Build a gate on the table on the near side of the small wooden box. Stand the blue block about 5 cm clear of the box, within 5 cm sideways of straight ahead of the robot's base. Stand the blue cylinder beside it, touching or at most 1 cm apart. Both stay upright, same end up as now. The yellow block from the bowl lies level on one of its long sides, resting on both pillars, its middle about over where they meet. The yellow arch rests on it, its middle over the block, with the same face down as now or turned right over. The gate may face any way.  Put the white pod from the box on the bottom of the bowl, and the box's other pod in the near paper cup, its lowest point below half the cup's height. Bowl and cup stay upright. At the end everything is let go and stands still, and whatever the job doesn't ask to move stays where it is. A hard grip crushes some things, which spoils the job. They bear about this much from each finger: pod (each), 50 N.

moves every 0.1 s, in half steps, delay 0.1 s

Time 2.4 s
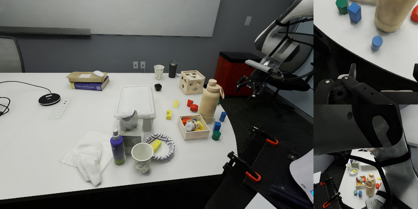C535 R624612436450584480463501593089e641469370

R500496508
R500498504
hold
hold
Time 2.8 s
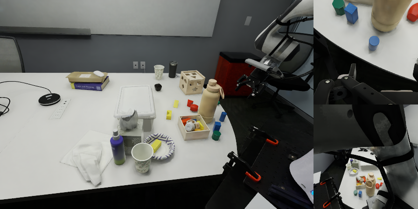C535 R624612437449584481465500594089e641469370

hold
hold
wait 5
R496504492500500500465
R492508486500500500465
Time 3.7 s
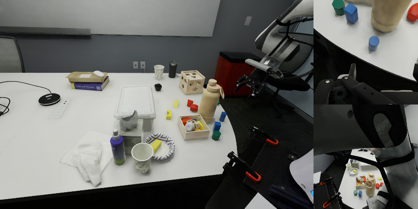C535 R624612437449584481465500594087e641470370

R484522484500500500468
R478534480500500500478
R474544480502498500488
R472550481
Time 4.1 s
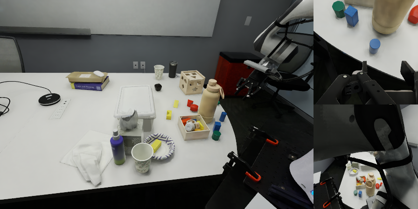C535 R622615436447583480466501594054e642471371

R472554481
R474554484504498496500
R474552484506498496500
R474552484506498496500
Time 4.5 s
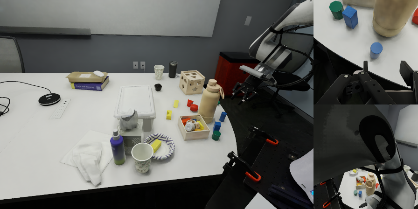C535 R617622434447582479466502594054e642475374

R474550482506498496500
R476550482504496496500
R476552482504496496500
R476552484506496496500
